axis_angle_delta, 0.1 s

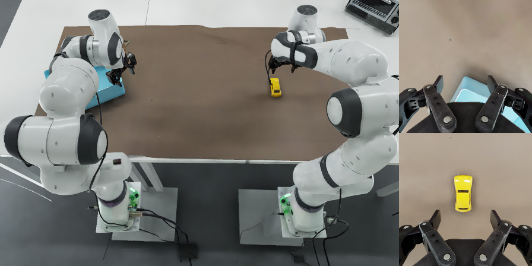R 531 -320 127, 0 0 -100, 8 -100 0, 84. L 438 373 177, 0 0 -100, -82 58 0, 76. Camera -285 21 1152, 44 2 -90, 3 -100 -1

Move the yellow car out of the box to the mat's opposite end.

done
